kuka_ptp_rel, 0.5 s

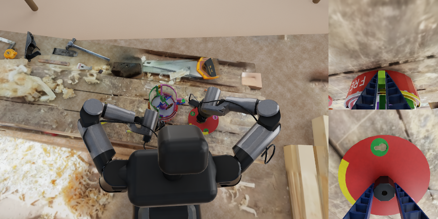R joints -89 -71 99 -115 96 -63 106, 310 -227 41, -3 -4 -100, 78 -63 0, 38. L joints -87 48 -94 -128 -125 -67 5, 304 56 35, 23 -11 -97, 41 91 0, 12. Camera -14 33 1271, 30 -2 -95, -5 -100 1

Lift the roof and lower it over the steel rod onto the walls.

R: PTP_REL {A1 -0.06, A2 -0.08, A3 0.06, A4 -0.29, A5 0.33, A6 0.07, A7 0.43}
R: GRIP(57.5)
L: GRIP(0.0)
